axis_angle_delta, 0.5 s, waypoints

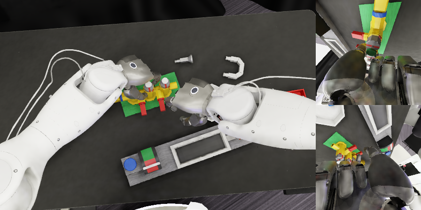R 420 -70 129, -8 16 -98, -88 -48 0, 21, tips -48 -83 197, -45 -111 196, -28 -76 99, -8 -78 92, 10 -84 81. L 520 10 67, -10 -14 -99, 80 -60 0, 29, tips -44 81 199, -43 121 200, -19 77 101, 2 79 94, 19 86 84. Camera 241 7 956, 25 -2 -97, -10 -100 0

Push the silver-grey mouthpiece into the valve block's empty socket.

right position: 0.0 0.0 0.0; rotation: -0.75 -0.25 -0.61 0.1; gripper: 2.1
left position: 0.3 -0.3 0.4; rotation: -0.22 -0.03 0.98 1.1; gripper: 0.0
